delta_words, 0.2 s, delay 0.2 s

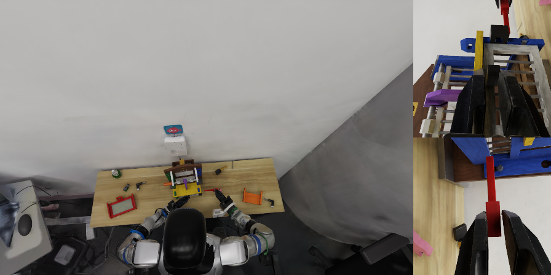R 71 1114 229, -62 14 77, -1 -99 17, 12. L -72 1092 192, 79 0 62, -1 100 0, 10. Camera 1205, 2 90 43, 100 -2 0

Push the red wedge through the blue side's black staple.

R left 5 up 13 near 15 tipaway 10 ccw 1 tipleft 2 close 12 L right 0 tipaway 0 close 10
